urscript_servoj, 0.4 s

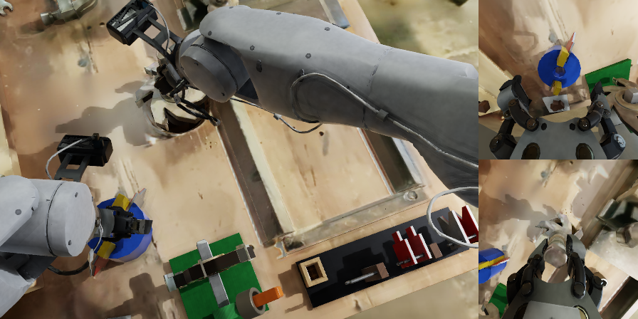R joints 23 -93 -46 -53 44 7 30, 624 44 124, 48 32 -82, 56 -83 0, 33. L joints -9 -37 10 -109 -5 34 -67, 405 200 101, 14 -6 -99, -35 -94 0, 119. Camera 223 42 798, 30 -9 -95, -29 -96 0
servoj([0.3936, -1.6209, -0.7955, -0.9324, 0.7686, 0.1262, 0.5303]) # right
rq_move(185) # right
servoj([-0.1506, -0.6424, 0.1810, -1.9079, -0.0936, 0.5968, -1.1642]) # left
rq_move(3) # left

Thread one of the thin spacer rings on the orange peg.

servoj([0.4556, -1.6099, -0.7762, -0.9543, 0.7824, 0.1267, 0.5712]) # right
rq_move(195) # right
rq_move(1) # left
